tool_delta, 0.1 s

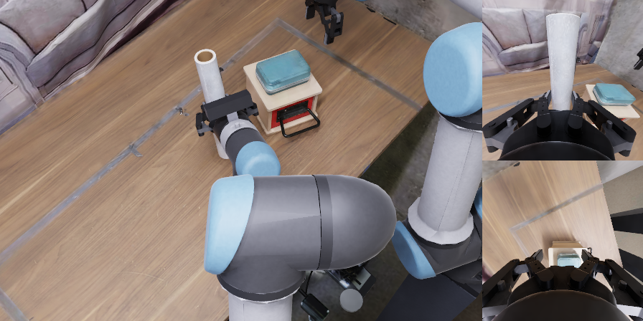R 185 963 968, 0 100 0, 41 0 -91, 85. L -50 981 756, -29 45 84, 93 -8 37, 43. Camera 1183, 0 85 53, 100 0 0

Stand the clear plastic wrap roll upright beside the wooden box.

R500500500500500500501 L499525521495513510487
